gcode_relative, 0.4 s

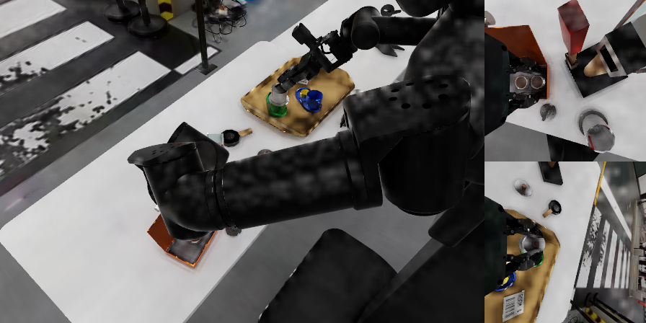R 500 -303 135, 63 24 -74, 35 -94 -1, 33. L 394 228 21, 1 -1 -100, -98 -21 0, 39. Camera 5 535 918, 38 -48 -79, -78 -62 0

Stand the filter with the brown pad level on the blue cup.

T1 G91 G1 X-8.0 Y12.4 Z16.5 A0.3 B-0.4 C2.8 S35.3
T2 G91 G1 X0.0 Y0.0 Z0.0 A0.0 B0.0 C0.0 S0.0
